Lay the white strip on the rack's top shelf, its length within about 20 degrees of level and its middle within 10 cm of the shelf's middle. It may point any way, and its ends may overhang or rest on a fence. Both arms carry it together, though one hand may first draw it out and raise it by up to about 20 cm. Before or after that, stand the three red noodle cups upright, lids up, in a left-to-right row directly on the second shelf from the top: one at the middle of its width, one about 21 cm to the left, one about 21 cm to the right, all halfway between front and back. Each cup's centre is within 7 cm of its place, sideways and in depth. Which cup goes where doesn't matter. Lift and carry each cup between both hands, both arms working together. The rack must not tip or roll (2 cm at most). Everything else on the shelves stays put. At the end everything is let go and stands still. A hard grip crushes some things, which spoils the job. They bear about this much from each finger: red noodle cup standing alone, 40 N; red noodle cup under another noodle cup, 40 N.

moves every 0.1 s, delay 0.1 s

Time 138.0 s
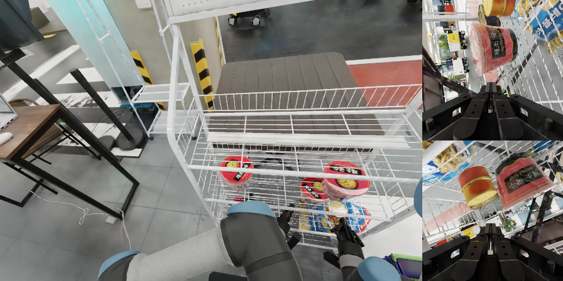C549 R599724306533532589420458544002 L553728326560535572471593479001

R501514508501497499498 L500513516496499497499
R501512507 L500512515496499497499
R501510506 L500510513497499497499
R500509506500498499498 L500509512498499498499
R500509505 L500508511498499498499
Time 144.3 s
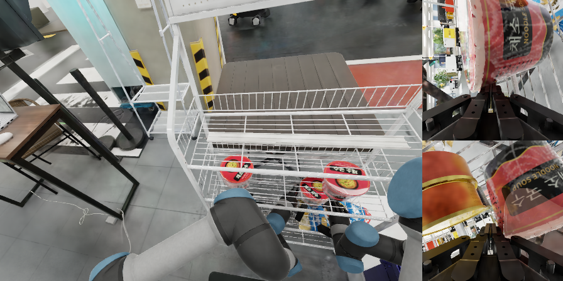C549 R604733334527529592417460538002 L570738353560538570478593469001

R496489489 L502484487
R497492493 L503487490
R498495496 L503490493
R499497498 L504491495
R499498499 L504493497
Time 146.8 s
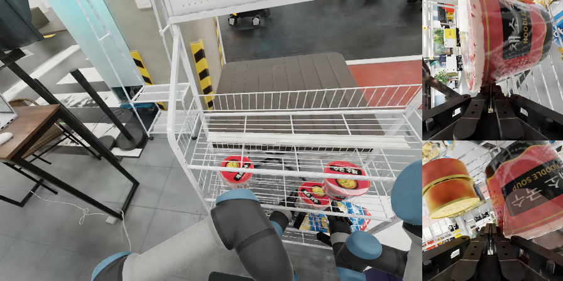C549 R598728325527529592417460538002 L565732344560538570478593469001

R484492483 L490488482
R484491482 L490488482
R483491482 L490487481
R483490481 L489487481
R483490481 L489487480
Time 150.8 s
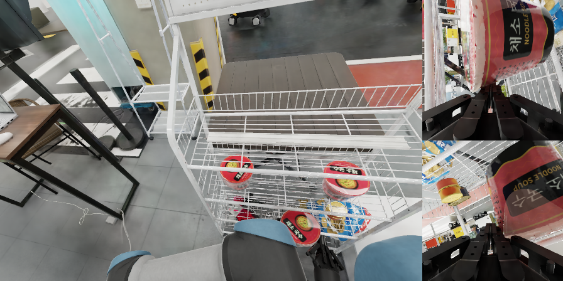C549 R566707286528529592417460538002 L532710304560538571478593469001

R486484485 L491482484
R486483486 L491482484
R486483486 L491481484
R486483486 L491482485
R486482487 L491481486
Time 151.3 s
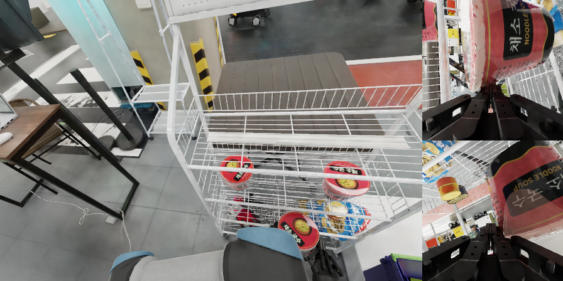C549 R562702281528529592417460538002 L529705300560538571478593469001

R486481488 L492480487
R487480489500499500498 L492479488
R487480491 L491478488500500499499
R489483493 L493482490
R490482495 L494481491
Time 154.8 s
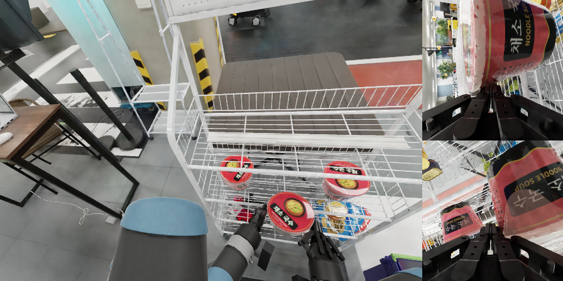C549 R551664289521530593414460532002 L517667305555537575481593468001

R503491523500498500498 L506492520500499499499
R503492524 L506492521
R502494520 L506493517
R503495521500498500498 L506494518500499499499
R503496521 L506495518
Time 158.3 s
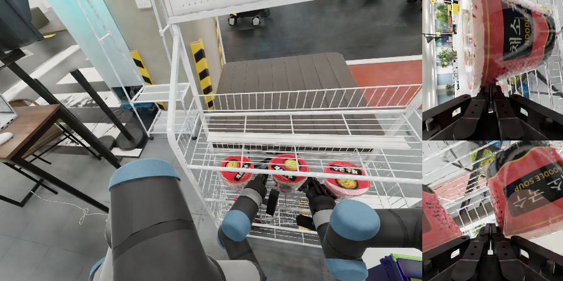C549 R561664329512529595411460523002 L526667342548537580485593466001

R498509500 L503508501
R498509499 L502508501
R498509499 L502507501
R498508499 L502506500
R498508499 L502506500
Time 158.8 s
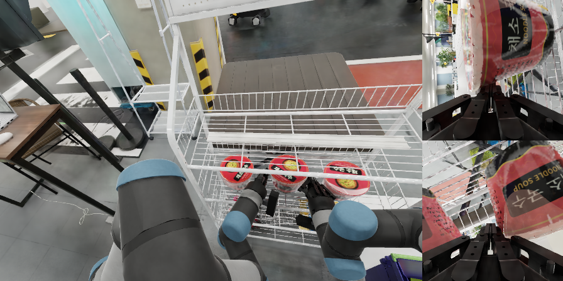C549 R561666330512529595411460523002 L526669342548537580485593466001

R498507499 L502505500
R498507498 L503505501
R498507498 L503505501
R498507498 L503505501
R498507498 L503505500
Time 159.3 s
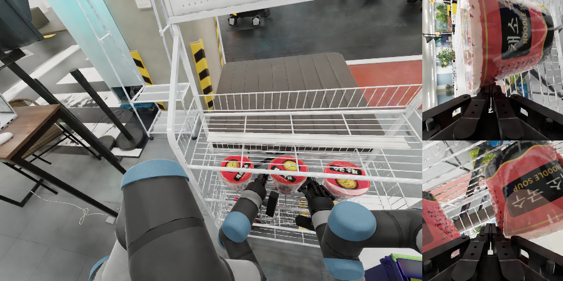C549 R561667330512528595411460523002 L526671342548537580485593466001

R498507498 L502504500
R498507498 L502504500
R498507498 L502504500
R498507498 L503504500
R498506498 L503504500
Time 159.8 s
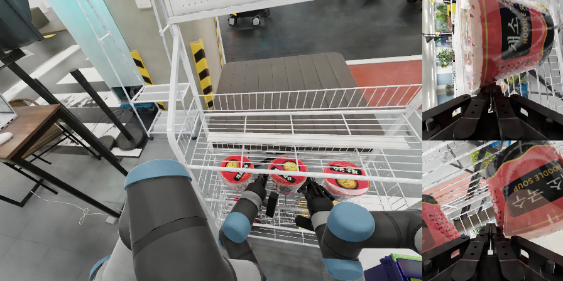C549 R561668330512528595411460523002 L526672342548537580485593466001

R498505498 L503503501
R498504498 L503502500
R498504498 L503502500
R498504498 L502502500
R498504498 L502502500
R498504498 L502502500
R498504498 L502502500
R498503498 L502502500
R498503498 L502502500
R498503498 L502502500
R498503498 L502502500
R498503498 L502502500
R498503498 L502502500
R504503496 L497501502
R509502494 L491501504
R511502494 L490501504
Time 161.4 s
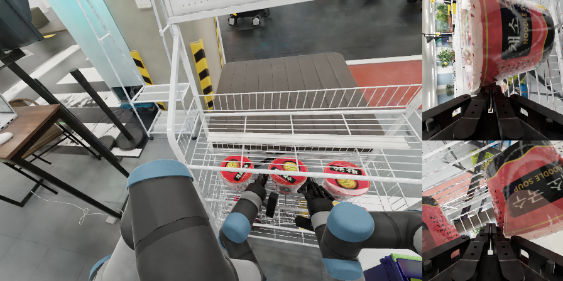C549 R562669330512528595411460523002 L526672342548537580485593467001

R510503489 L488501500500498501499
R508504485 L489501495501496502499
R506505480500501501498 L490500490501494503499
R505507477 L491500486502494503499
R505507476 L491500484502493503499
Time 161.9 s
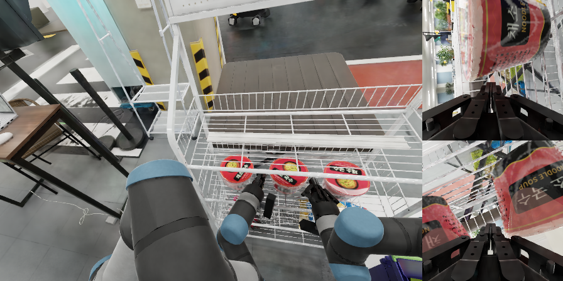C549 R564670327511529595411460523002 L523673341546537581484593466001

R504508475501502501498 L492500483502493503499
R504508475 L492500483502493503499
R504508475 L492500482502493503499
R504506479 L494500486501495503499
R504506479501501501498 L493500485501495503499
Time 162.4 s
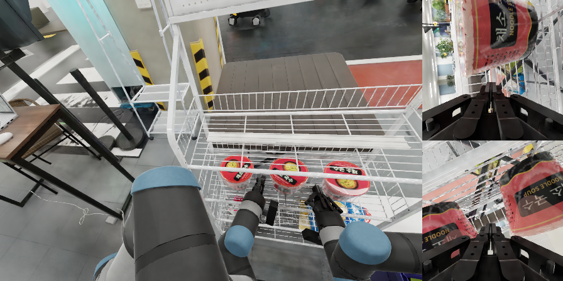C549 R565672320512528595412459523002 L520673336539537584484593467001

R504506479 L493500485501495503499
R503506477502501501498 L492500484502495503499
R503506476 L491500483502494503499
R503506475502502501498 L491499482502494503499
R503506474 L491499482502494503499
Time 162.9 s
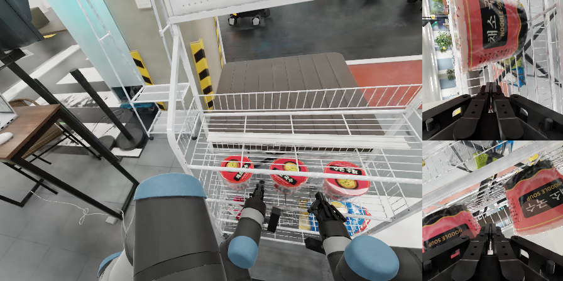C549 R566674314513527595412458524002 L518674331533537587482593467001

R503506476 L492499483502494503499
R503505476501502501514 L491499482502494503514
R503505476501502501511 L490499482501495503511
R502504477501502501511 L490499483501495502511
R502503477501501501510 L490498483501496502511
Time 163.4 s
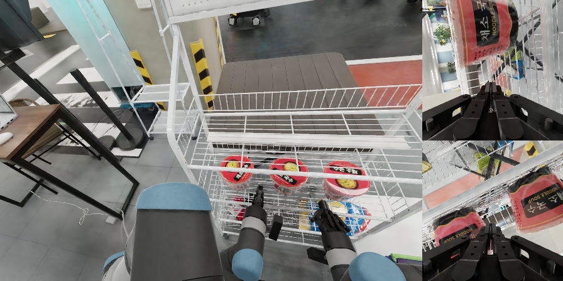C549 R567675307514526596413457524008 L516674326527536589481593468004

R502502481 L491498486501496502505
R501501482500501500533 L491498488501497501532
R500500484500501500533 L491498489501498501533
R500500485500501500533 L492498490501498501533
R500499486500501500533 L492498490501498501533
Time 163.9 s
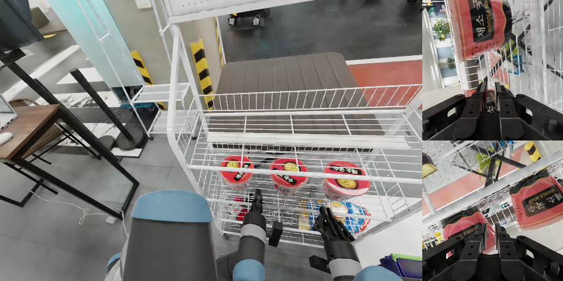C549 R567676302515525596414456525020 L513673321523536590481593468016

R499499487500501500518 L493498491501498501526
R499499488 L493498492500499501512
R499499490 L494498493
R499499491500500500539 L494498494500499500540
R499499491500500500539 L495498495500499500540
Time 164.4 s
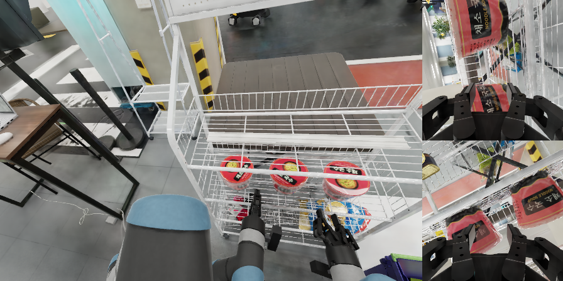C549 R567675299515525596414456525046 L511673318522536591481593468045

R499499492500500500539 L495498495500499500539
R499499492500500500539 L495498496500499500539
R499500493500500500524 L496498496500500500532
R499500494500500500510 L496498497501500500517
R499500494 L497498497
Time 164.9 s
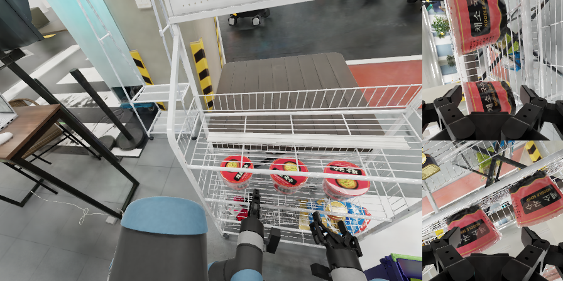C549 R566675297515524596414456525085 L509673317521536591481593468083

R499500494 L497498497
R499499494 L497499497
R499499495 L497499497
R499499495 L497499497
R499500495 L497499498
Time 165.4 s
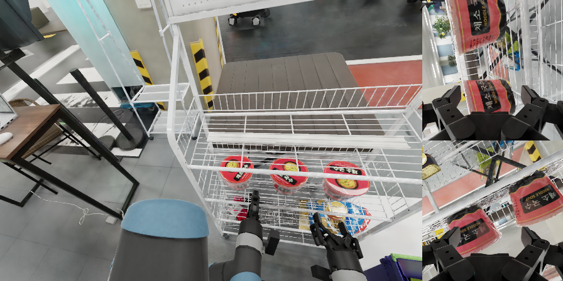C549 R566674296515524596414456525085 L508672316521535591481593468085

R499500494 L497499498
R499500494 L497498498
R500500494 L497498498
R500500495 L497498498
R500500495 L498499498
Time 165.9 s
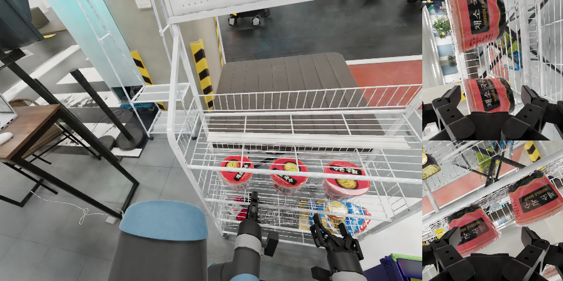C549 R566674295515524596414456525085 L508672315521535591481593468085

R500501496
R500501497
R500501497
R500501498
R500501498
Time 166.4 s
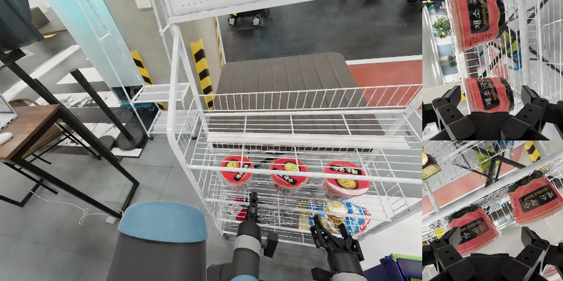C549 R566674294515524596414456525085 L507672314521535591481593469085

hold
hold
hold
hold
hold
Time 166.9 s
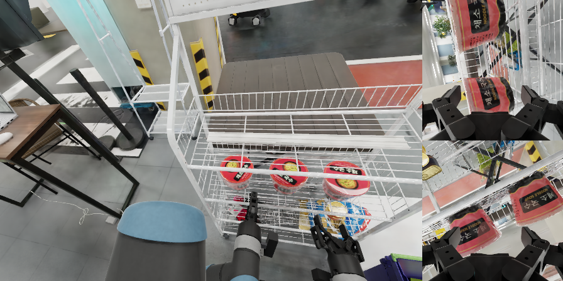C549 R566674294515525596414456525085 L507672315521535591481593469085

hold
hold
hold
hold
hold
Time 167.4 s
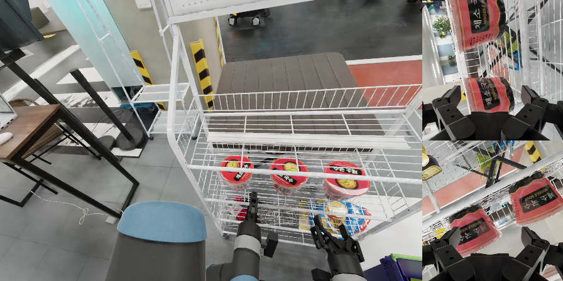C549 R566674294515525596414456525085 L507672315521535591481593469085

hold
hold
hold
hold
hold
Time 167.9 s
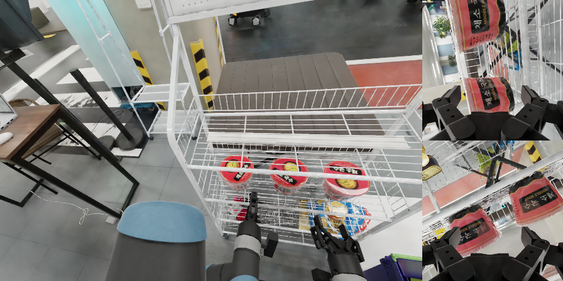C549 R566674294515525596414456525085 L507672315521535591481593469085

done
